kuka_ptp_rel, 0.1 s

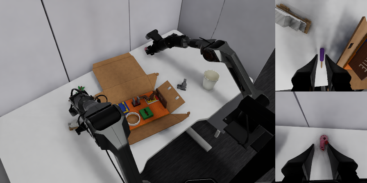R joints 3 147 -116 -1 21 -2, 647 -276 29, 71 6 -70, 7 -100 0, 38. L joints -3 120 -79 -6 58 -1, 371 261 25, -9 -8 -99, 2 -100 8, 21. Camera -128 424 879, 51 -40 -76, -62 -79 0

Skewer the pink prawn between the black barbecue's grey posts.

R: PTP_REL {A1 -0.01, A2 0.85, A3 -1.27, A4 0.01, A5 0.42, A6 -0.02}
R: GRIP(38.7)
L: PTP_REL {A1 -0.03, A2 0.32, A3 0.20, A4 -0.05, A5 -0.52, A6 0.05}
L: GRIP(21.0)
